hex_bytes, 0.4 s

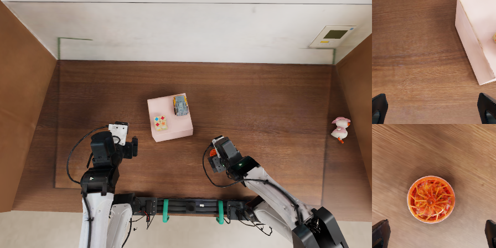R 140 842 144, -15 93 33, 90 -1 43, 83. L -249 704 194, -5 72 69, 99 13 -7, 80. Camera 903, -1 94 33, 100 1 0

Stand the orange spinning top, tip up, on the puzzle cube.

7F48028038017F97FA286800800800800800800323
